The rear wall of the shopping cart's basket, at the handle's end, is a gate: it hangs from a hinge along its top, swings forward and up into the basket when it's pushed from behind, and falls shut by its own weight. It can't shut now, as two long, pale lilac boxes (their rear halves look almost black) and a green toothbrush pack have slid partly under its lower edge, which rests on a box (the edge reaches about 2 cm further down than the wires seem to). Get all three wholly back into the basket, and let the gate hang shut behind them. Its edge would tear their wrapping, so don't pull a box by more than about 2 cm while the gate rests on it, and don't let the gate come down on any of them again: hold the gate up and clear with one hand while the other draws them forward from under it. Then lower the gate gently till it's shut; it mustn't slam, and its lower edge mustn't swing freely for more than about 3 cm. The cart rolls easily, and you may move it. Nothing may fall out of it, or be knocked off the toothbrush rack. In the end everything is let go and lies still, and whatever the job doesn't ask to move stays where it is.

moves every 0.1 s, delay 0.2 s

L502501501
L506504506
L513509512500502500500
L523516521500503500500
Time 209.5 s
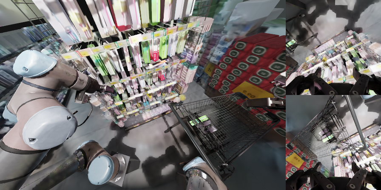C550 R606585294510587548402500520087 L433587333512588545403502522088

L533523528501505500500
L543531535501507500500
L553540541501508500500
L561549544501510500500
L569559545501511500500
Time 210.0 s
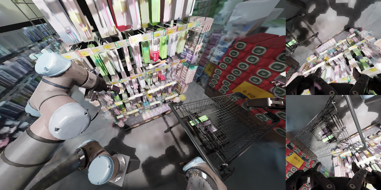C550 R606585294510587548402500520087 L440592339514588545403502526088

L576568544501512499500
L582577541501513499500
L585585536502514499500
L587592529502515499500
L567573519501511500500
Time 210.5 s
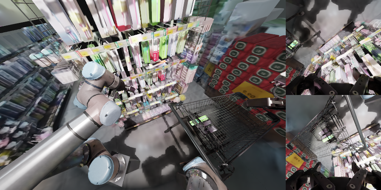C550 R606585294510587548402500520087 L461609353519588544407502536088

L567578512501512500500
L566583505501512500500
L570594498502514499500
L571603489502516499500
L569608480502517499500
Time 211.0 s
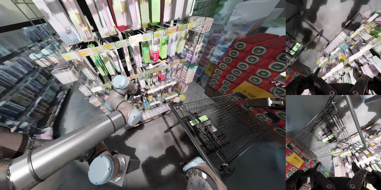C550 R606585294510587548402500520087 L483634359525587543412502548088

L563609470502517499500
L555607462502518499500
L546604454502517499500
L537598448502517499500
L528591444502517499500
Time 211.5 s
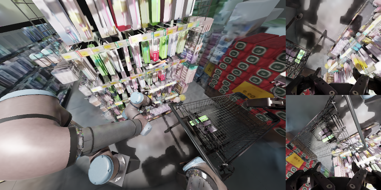C550 R606585294510587548402500520087 L503666354533586539422501563088

L520583441502517499500
L512575440502517499500
L506566439502516499500
L500558441501515499500
L496549443501514499500
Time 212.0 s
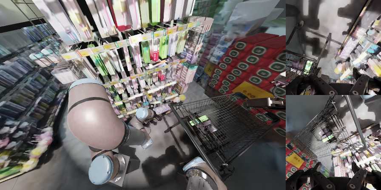C550 R606585294510587548402500520087 L512693337541585535434501575088

L492541446501513499500
L490533451501513499500
L488526455501512499500
L488521461501510499500
L489516466501509499500
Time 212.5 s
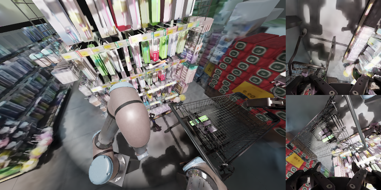C550 R606585294510587548402500520087 L511707321546584529446500584088

L490512472501507499500
L492508478501506499500
L494505484501504499500
L496503490
L498502494
